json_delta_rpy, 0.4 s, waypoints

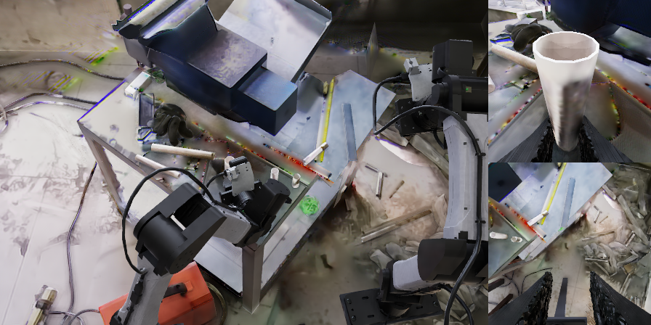R 272 -328 303, 46 0 -89, -2 -100 -1, 38. L 360 19 38, 91 20 -36, 20 -98 -2, 23. Camera -249 88 1106, 51 -9 -85, -17 -98 0

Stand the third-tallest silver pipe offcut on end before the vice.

{"right": {"position": {"x": -0.1, "y": 0.1, "z": 0.0}, "grip": 0.41}, "left": {"position": {"x": 1.1, "y": -1.0, "z": -5.9}, "rotation": {"roll": 0.4, "pitch": -0.2, "yaw": 0.0}, "grip": 0.00}}
